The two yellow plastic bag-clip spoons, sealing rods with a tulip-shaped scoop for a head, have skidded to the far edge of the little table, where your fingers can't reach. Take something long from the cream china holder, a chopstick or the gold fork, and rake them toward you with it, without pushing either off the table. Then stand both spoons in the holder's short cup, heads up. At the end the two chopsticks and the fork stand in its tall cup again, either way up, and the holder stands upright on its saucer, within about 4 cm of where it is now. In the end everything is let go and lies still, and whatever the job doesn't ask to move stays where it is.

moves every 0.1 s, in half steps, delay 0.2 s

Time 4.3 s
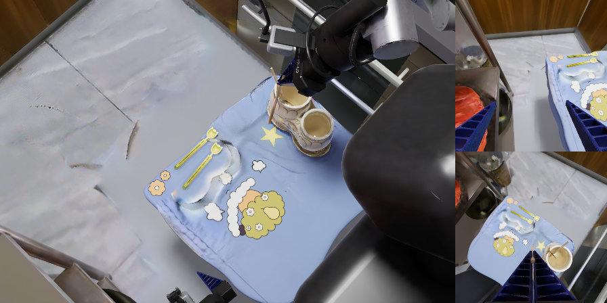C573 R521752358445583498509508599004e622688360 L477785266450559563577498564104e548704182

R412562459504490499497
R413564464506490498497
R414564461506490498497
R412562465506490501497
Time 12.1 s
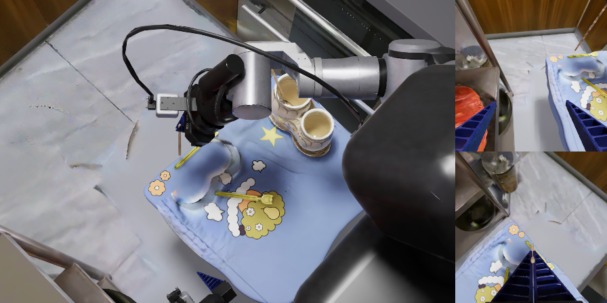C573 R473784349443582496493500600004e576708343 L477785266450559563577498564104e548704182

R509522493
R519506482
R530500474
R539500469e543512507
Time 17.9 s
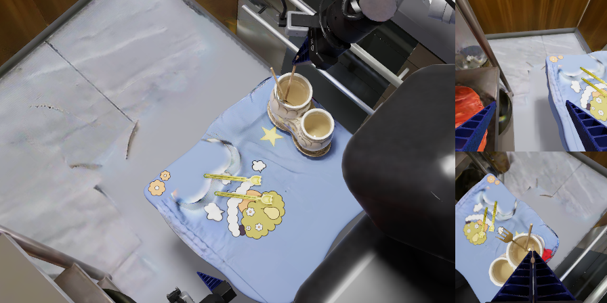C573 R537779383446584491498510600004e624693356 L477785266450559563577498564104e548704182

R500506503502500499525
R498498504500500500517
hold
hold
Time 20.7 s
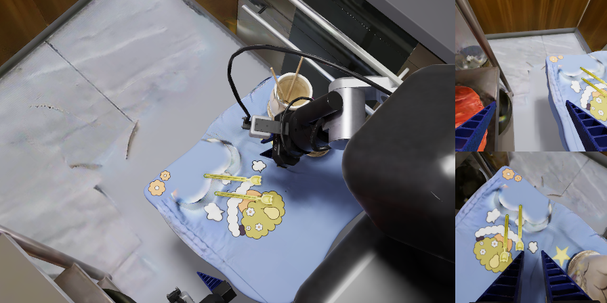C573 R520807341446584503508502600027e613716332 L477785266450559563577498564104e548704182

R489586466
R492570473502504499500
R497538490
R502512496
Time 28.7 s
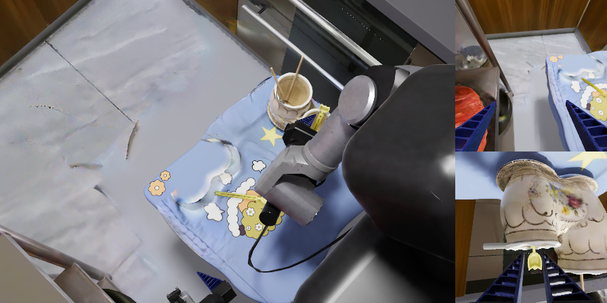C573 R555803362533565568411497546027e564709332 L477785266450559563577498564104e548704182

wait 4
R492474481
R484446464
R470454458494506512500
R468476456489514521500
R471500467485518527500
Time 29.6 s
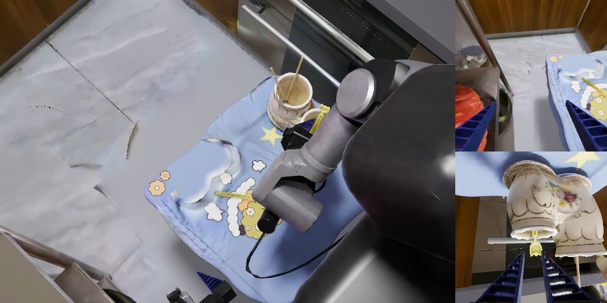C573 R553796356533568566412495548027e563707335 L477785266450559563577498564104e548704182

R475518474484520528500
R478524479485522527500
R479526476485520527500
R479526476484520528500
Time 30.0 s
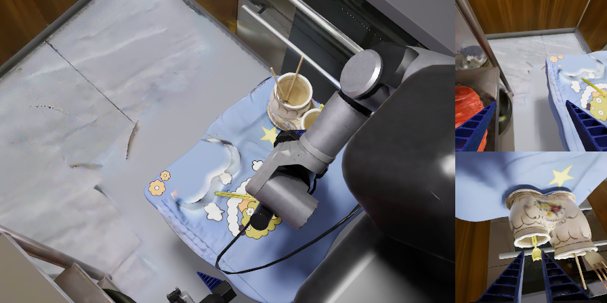C573 R547799349527580553423485562027e565705340 L477785266450559563577498564104e548704182

R479524476484520528500
R479524476487520528500
R479526476487522528500
R479526476484522528500
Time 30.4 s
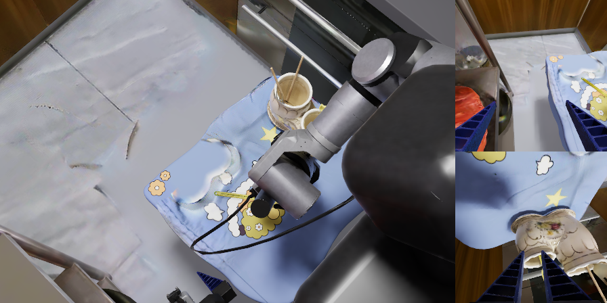C573 R542804344516590541437478574027e570705344 L477785266450559563577498564104e548704182

R480524478484520528500
R480524478485520527500
R482524476485520527500
R479524476484520528500
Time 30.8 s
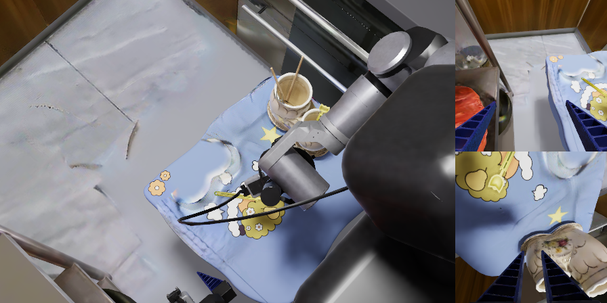C573 R538810338502596528455476586027e577707346 L477785266450559563577498564104e548704182

R482524476484520528500
R480524478485522527500
R482526476485522527500
R481526479485520527500
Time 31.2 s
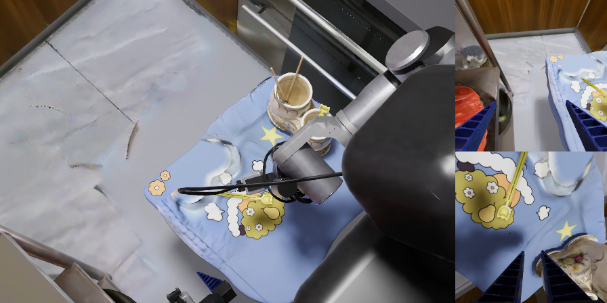C573 R533815333485597518474479594027e585709347 L477785266450559563577498564104e548704182

R485526481485520527500
R482524481485522527500
R486526478484522525500
R484526480485520527500
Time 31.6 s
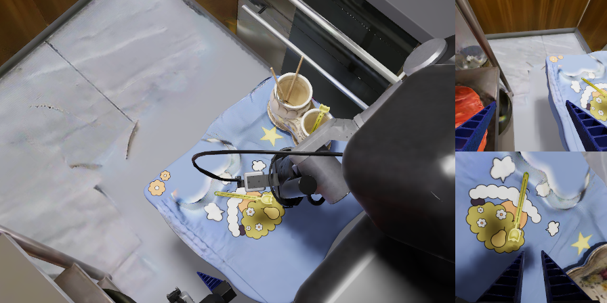C573 R528820328467594510492486599027e593712343 L477785266450559563577498564104e548704182

R484526477485520527500
R487524480487518523500
R489520483489516519500
R497512492495510509500
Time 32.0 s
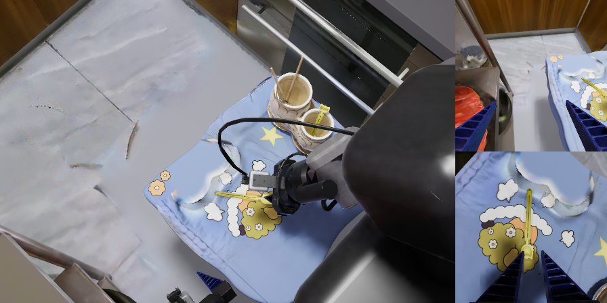C573 R523825323450586506508497600027e600716337 L477785266450559563577498564104e548704182

R502506499
hold
hold
hold
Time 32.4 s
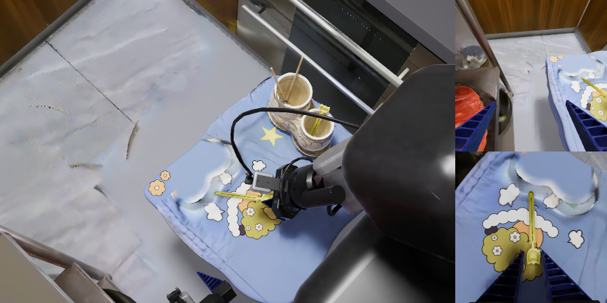C573 R523827322447585507512500599027e601718333 L477785266450559563577498564104e548704182

hold
R492510503
R485520504500498500500
R484524505
R487526505502496499500
R488528504
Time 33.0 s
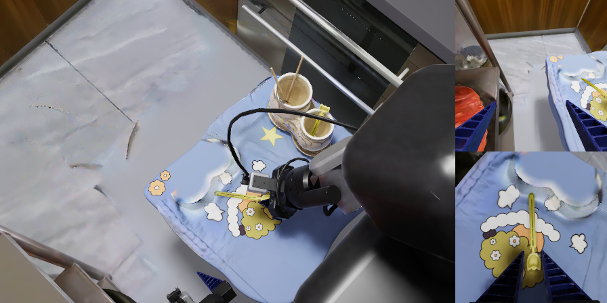C573 R520830322447584506512500599027e598719331 L477785266450559563577498564104e548704182

R487528505
R492516503500498500473
R499504506500498500473
R502502503500500500487
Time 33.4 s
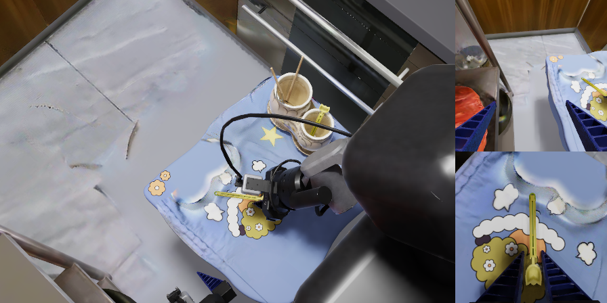C573 R517834323447584505510500599014e593720328 L477785266450559563577498564104e548704182

R502502503502500499492
R503500500502500499492
R503500500500500500492
R503466500499498498492
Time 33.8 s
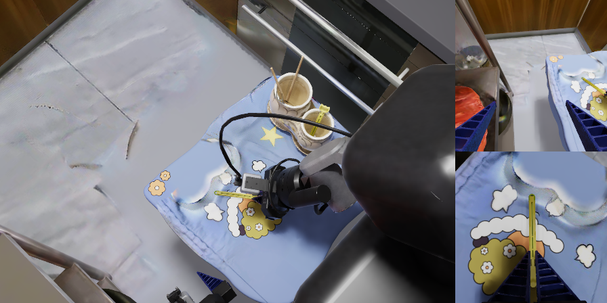C573 R517834323447585506510500600009e593719330 L477785266450559563577498564104e548704182

R505432503
R514414515507488489492
R530414525511480479492
R532416538513476475492
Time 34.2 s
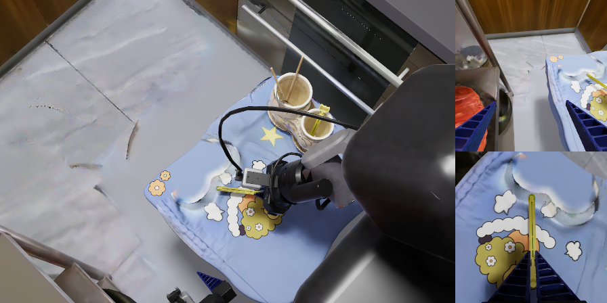C573 R520824325451587506507497600009e596715339 L477785266450559563577498564104e548704182

R532422538512476473492
R535426541515476473492
R536426543515476473492e489454544
R539426540513478472492e488458537
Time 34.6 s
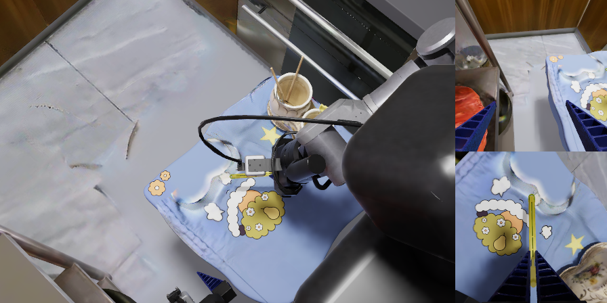C573 R528808334469595508489488599009e594704354 L477785266450559563577498564104e548704182

R536426543515478473492
R532432541515476473492
R534438540513478472492
R532444538513478472492
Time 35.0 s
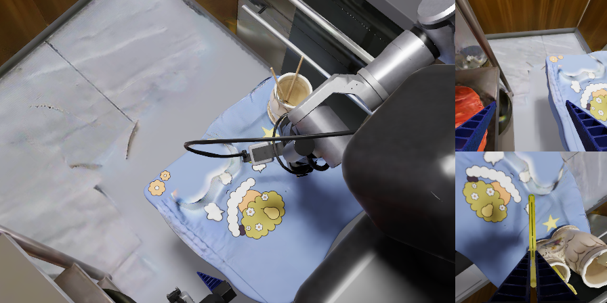C573 R537793343488598515469482594009e590695361 L477785266450559563577498564104e548704182

R532450538516478472492
R531458534516478472492
R527464527513478472492
R524470524513478472492
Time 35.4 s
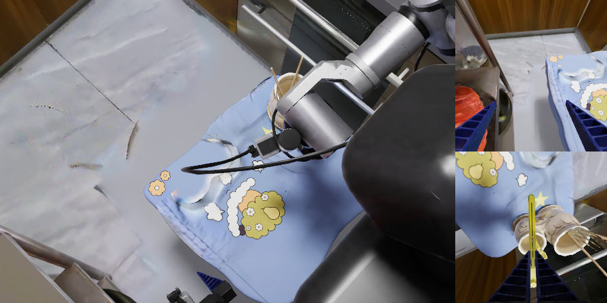C573 R544782351506597525451481585009e584689364 L477785266450559563577498564104e548704182

R523476526515478471492
R522484521514478469492
R520490520515478471492
R519496518515478471492e442486482
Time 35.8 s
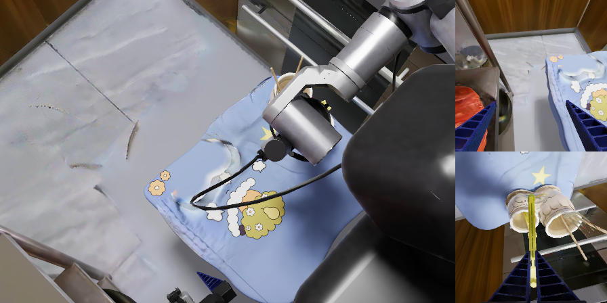C573 R548777356521591537434485574009e575687362 L477785266450559563577498564104e548704182

R519498518515478471492e437484478
R513496523516476472492
R518498519515478471492
R516498518515478471492
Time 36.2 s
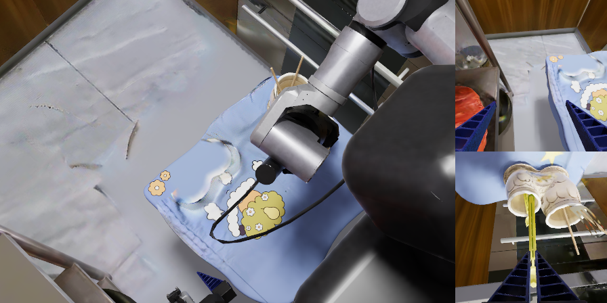C573 R552777359532580550420494560009e565686357 L477785266450559563577498564104e548704182

R516498518515478471492e460508465
R515498516513482475492e464506467
R511496517513484477492
R509498511507492487492
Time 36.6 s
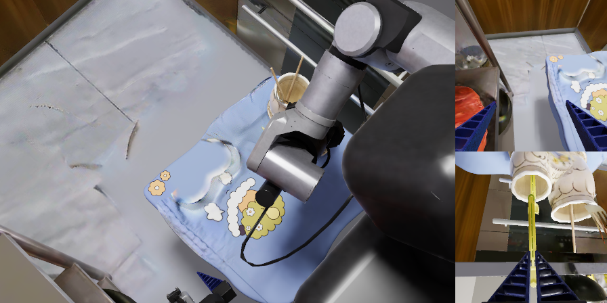C573 R554777362538568563412505547009e558689351 L477785266450559563577498564104e548704182

R505500503
R504500502
R504500499
R504500499
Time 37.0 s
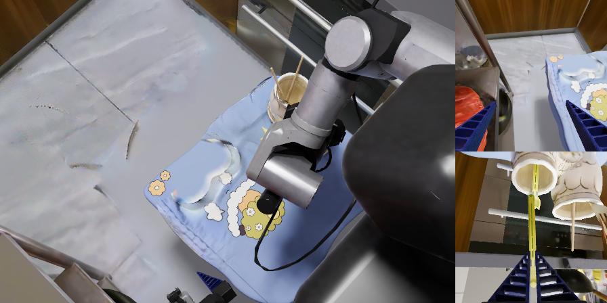C573 R555776363539564566411509544009e556690348 L477785266450559563577498564104e548704182

R504500499
R504500499
R504500499
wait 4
R502532499
R503562495
R505584493
R503592495
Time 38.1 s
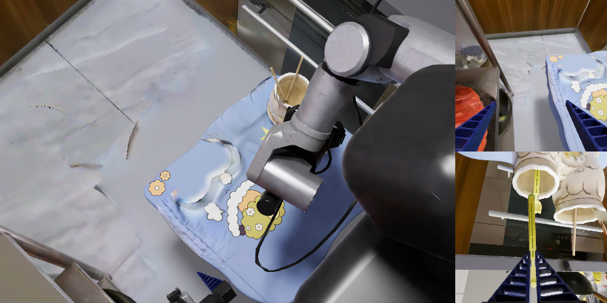C573 R556783362539564566411509544009e557694344 L477785266450559563577498564104e548704182

R505574496502500499492e531564448
R504552499e534554459
R509546495
R502546496
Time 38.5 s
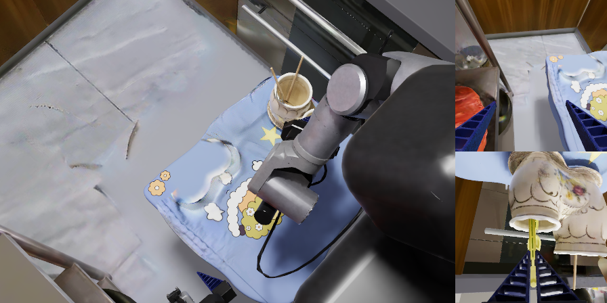C573 R556798361539563567410510543009e559705334 L477785266450559563577498564104e548704182

R500524503501500502519
R501504504501500502519e510508497
R498500504500500500514e510504503
hold
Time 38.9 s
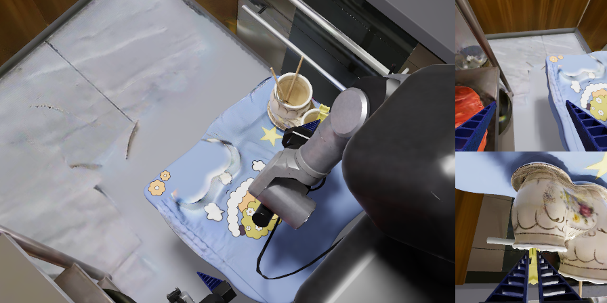C573 R556803361539563567410509543025e561709328 L477785266450559563577498564104e548704182

hold
hold
hold
hold
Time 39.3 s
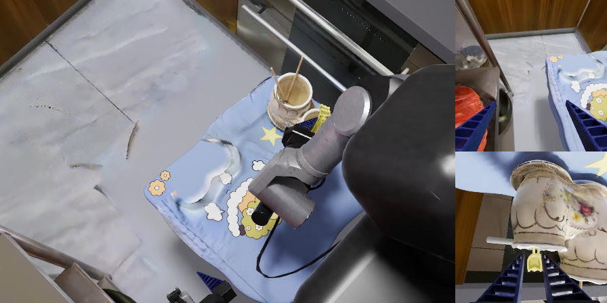C573 R557804361540563566411510544027e561709329 L477785266450559563577498564104e548704182

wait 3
R490474485
R481450469
R470430458500498503540
R470420452498500501540
R472430458500500500529e467464516
R476442466500500500510
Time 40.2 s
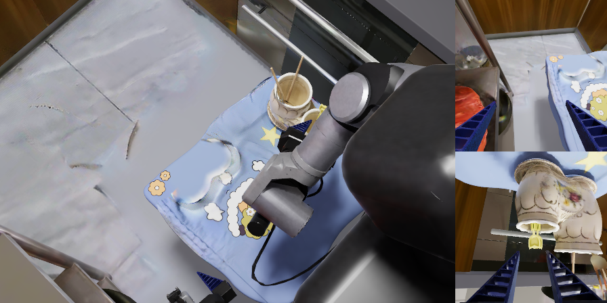C573 R552790352540563566411510544060e558705332 L477785266450559563577498564104e548704182

R483466485
R491488502
R502498503
R502498503
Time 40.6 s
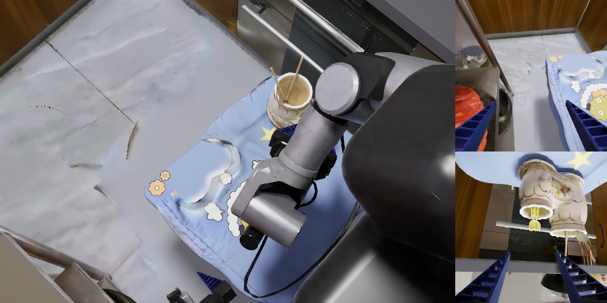C573 R549783348540564566411510544069e553700334 L477785266450559563577498564104e548704182

R502498503
hold
hold
hold
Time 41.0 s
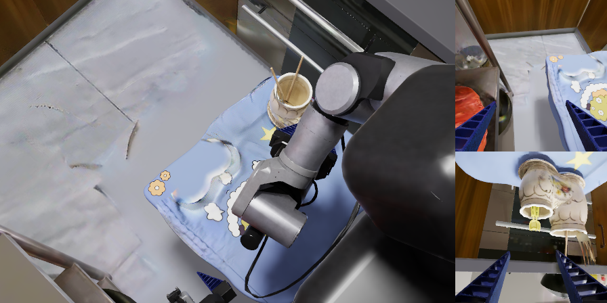C573 R549783348540564566411510544069e553700334 L477785266450559563577498564104e548704182

hold
hold
hold
hold
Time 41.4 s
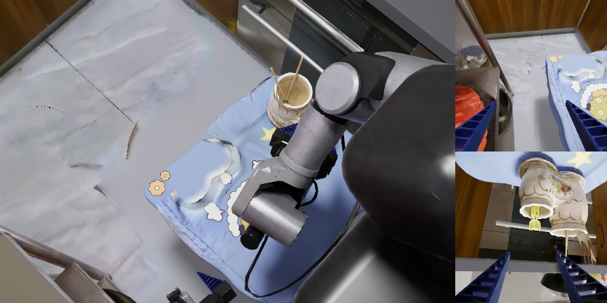C573 R549783348540563566411510544069e553700334 L477785266450559563577498564104e548704182

hold
hold
hold
hold
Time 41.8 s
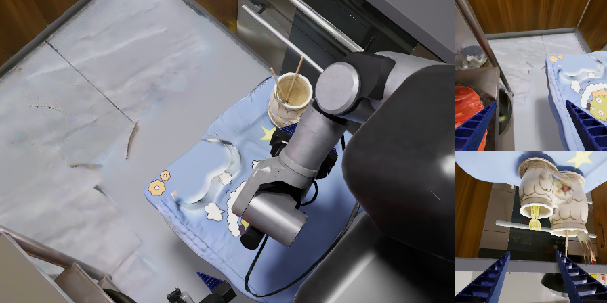C573 R549783348540563566411510544069e553700334 L477785266450559563577498564104e548704182

done
